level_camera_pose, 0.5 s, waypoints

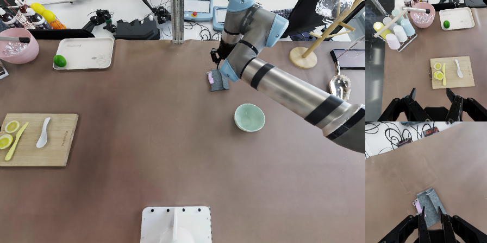R 201 611 512, 6 100 1, 92 -5 -38, 38. L -851 403 148, -1 99 14, 100 2 -7, 87. Camera 689, 1 94 35, 100 -1 0
R550653378506600501592495462038 L287601287499599514600502493087

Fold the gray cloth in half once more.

R550653373510599500599490502044
